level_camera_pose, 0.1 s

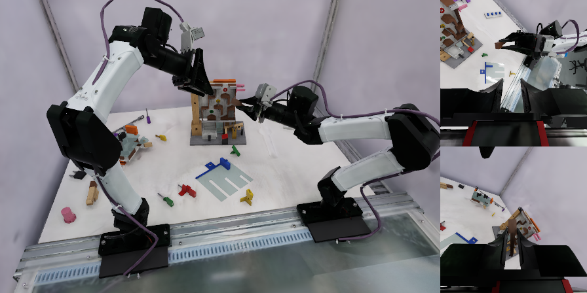R 69 447 766, -91 -14 39, 39 -62 68, 19. L -42 355 688, 79 51 33, 58 -44 -69, 40. Camera 727, 0 63 77, 100 0 0
R517612442409486539539438568019 L490589422579551533558456431040

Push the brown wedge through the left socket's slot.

R511607434402489517520426565000
